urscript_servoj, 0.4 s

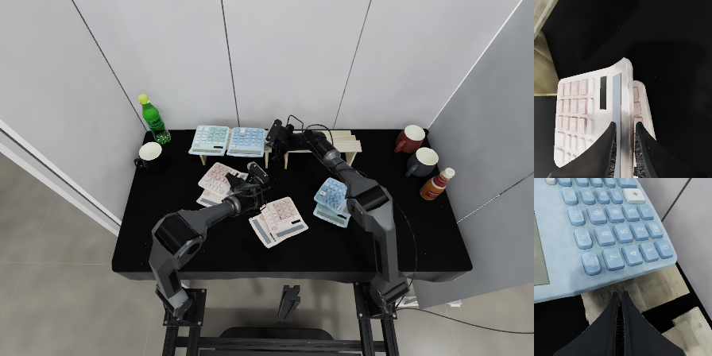R joints 25 126 -110 30 38 -61, 505 16 131, 45 59 -67, 88 -42 22, 0. L joints -46 104 -66 52 52 -35, 367 132 74, 58 26 -77, -48 -66 -58, 13. Camera -128 41 985, 50 -1 -87, -3 -100 -1
servoj([0.4319, 2.2011, -1.9189, 0.5280, 0.6600, -1.0685]) # right
rq_move(255) # right
servoj([-0.7978, 1.8140, -1.1508, 0.9042, 0.9070, -0.6069]) # left
rq_move(222) # left

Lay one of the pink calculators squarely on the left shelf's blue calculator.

servoj([0.4315, 2.2132, -1.9060, 0.5208, 0.6693, -1.0620]) # right
servoj([-0.8042, 1.8032, -1.1701, 0.9017, 0.9409, -0.5880]) # left
rq_move(255) # left
